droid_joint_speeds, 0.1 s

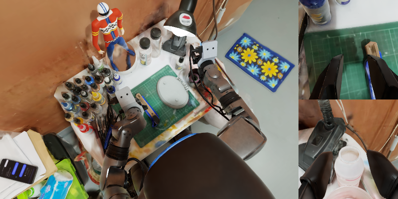R joints -2 -33 -11 8 37 4 -11, 302 -366 80, 88 -40 -26, -41 -91 -1, 44. L joints -37 13 -39 -4 -78 44 65, 274 -25 58, 56 -22 -80, -20 -97 13, 29. Camera 98 25 739, 20 -15 -97, -60 -80 0

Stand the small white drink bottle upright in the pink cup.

[-0.02, 0.00, 0.01, 0.02, -0.01, -0.01, 0.00, 0.47, 0.46, 1.47, 0.05, -0.81, 0.38, 0.14, -1.52, 0.64]
